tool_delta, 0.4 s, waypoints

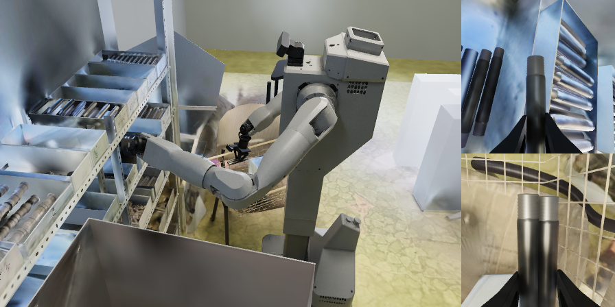R 49 1415 2009, -24 97 -5, -48 -7 88, 33. L -467 969 1409, -62 58 53, -5 -71 71, 16. Camera 1577, 0 56 83, 100 0 0

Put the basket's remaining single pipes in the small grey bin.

R358451456506504503494 L350499425490482507493
